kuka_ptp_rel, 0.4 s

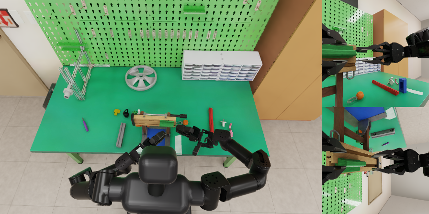R joints -54 -69 83 -102 31 -32 -21, 430 -114 261, 35 93 -9, 7 7 100, 29. L joints -3 47 -53 -131 -61 17 -1, 383 -18 266, 68 -73 3, 3 -2 -100, 34. Camera -151 -29 1428, 54 2 -84, 4 -100 0

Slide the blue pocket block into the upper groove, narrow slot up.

R: PTP_REL {A1 -0.28, A2 -7.99, A3 0.43, A4 -7.46, A5 -10.72, A6 8.01, A7 15.36}
R: GRIP(37.5)
L: GRIP(34.0)
